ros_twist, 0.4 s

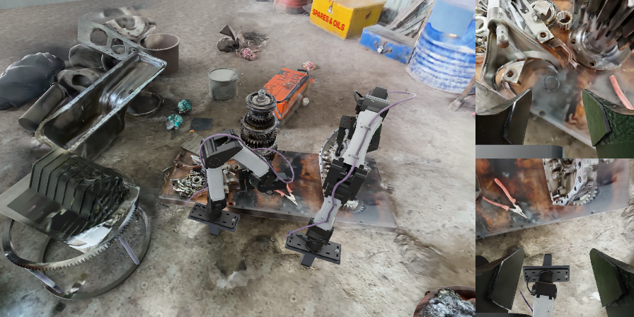R 280 -260 413, 47 -2 -88, -3 -100 0, 87. L 207 123 153, 66 55 -51, 63 -77 -2, 68. Camera -552 -68 1095, 67 21 -72, 31 -95 1

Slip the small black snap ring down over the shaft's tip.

right_twist: {linear: {x: 0.000, y: 0.000, z: 0.000}, angular: {x: 0.00, y: 0.00, z: 0.00}}
right_gripper: {position: 0.087}
left_twist: {linear: {x: 0.027, y: 0.032, z: -0.102}, angular: {x: -0.02, y: 0.02, z: 0.27}}
left_gripper: {position: 0.068}
